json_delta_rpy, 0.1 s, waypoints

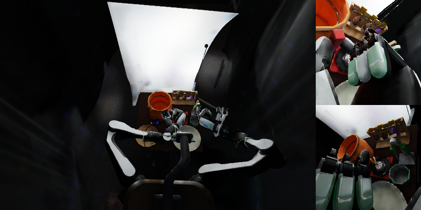R 423 -253 250, 76 -17 -63, -9 -98 15, 94, tips 40 132 71, 42 10 78, 22 76 6, 35 73 -11, 48 73 -25. L 440 -17 162, 63 44 -64, 53 -84 -6, 14, tips 32 -90 71, 31 -49 73, 20 -73 13, 36 -71 1, 49 -73 -16. Camera -149 27 1256, 51 2 -86, 2 -100 -2

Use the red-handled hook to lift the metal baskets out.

{"right": {"position": {"x": 0.1, "y": -0.2, "z": 0.0}, "rotation": {"roll": -0.1, "pitch": 0.2, "yaw": 0.1}, "thumb": {"thumb_x": 0.1, "thumb_y": 0.0, "thumb_z": 0.0}}, "left": {"position": {"x": 13.2, "y": 7.4, "z": -3.3}, "rotation": {"roll": 0.1, "pitch": 0.0, "yaw": -0.8}, "grip": 0.00, "thumb": {"thumb_x": 0.1, "thumb_y": -0.1, "thumb_z": -0.2}}}
